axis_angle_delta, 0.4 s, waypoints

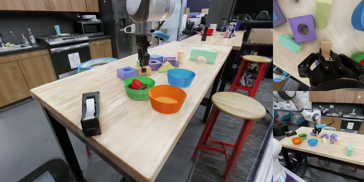R 608 -33 32, 0 0 -100, -86 52 0, 38. Camera 153 425 266, 65 -58 -49, -68 -74 -1

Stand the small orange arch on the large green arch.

position: -0.4 0.0 2.0; rotation: 0.12 0.99 0.10 0.1; gripper: 0.0
